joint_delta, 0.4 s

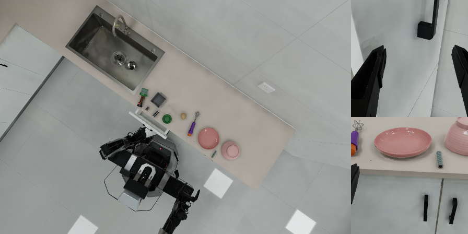R joints 1 0 -2 1 1 0, 119 -334 171, 100 1 2, 1 -100 -3, 93. L joints -36 115 -29 -21 15 66, 280 194 -32, 45 -3 -89, -88 10 -46, 50. Camera 422 -28 1478, 5 3 -100, 49 -87 0

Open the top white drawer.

L506539169920429482501
